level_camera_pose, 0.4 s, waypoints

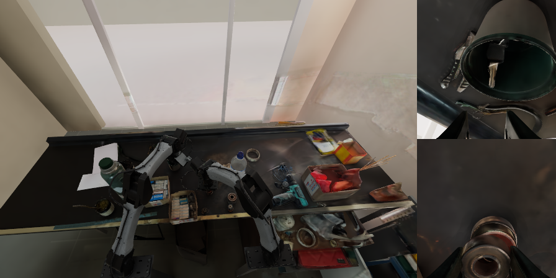R -7 863 418, 1 99 12, 100 0 -2, 34. L -223 796 599, -28 87 41, -53 22 -82, 29. Camera 907, 0 74 68, 100 0 0
R498716355501599512600500498034 L444699400472587541447522418029

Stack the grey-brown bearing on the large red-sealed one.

R499717355501599511600499497022 L444699400472587541447522418030
